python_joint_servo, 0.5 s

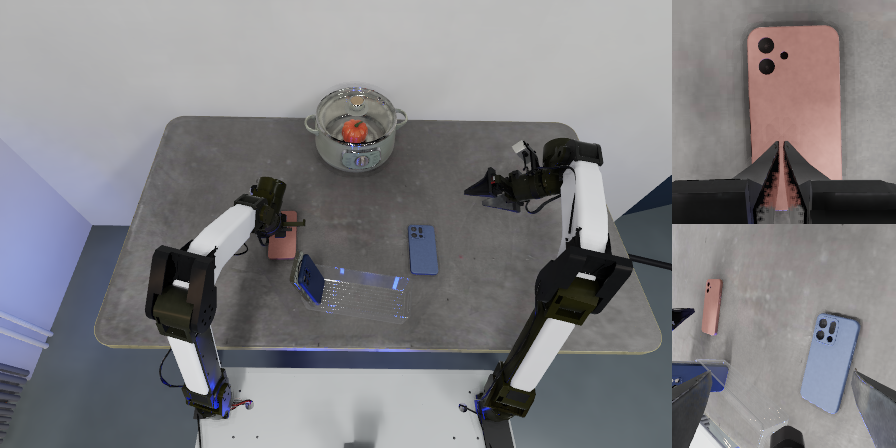R joints -16 115 114 -85 -48 -17, 415 -281 212, 22 71 -67, 15 -70 -69, 87. L joints -15 107 76 -38 -6 -15, 410 204 59, 33 0 -94, 1 -100 1, 0. Camera -89 50 925, 52 0 -86, 0 -100 1
right.servo_j([-0.276, 2.002, 1.992, -1.488, -0.839, -0.288])
right.gripper.move(0.087)
left.servo_j([-0.270, 1.866, 1.323, -0.671, -0.107, -0.261])
left.gripper.move(0.000)

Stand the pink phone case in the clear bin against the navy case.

right.gripper.move(0.088)
left.servo_j([-0.296, 1.916, 1.315, -0.612, -0.124, -0.296])
left.gripper.move(0.084)
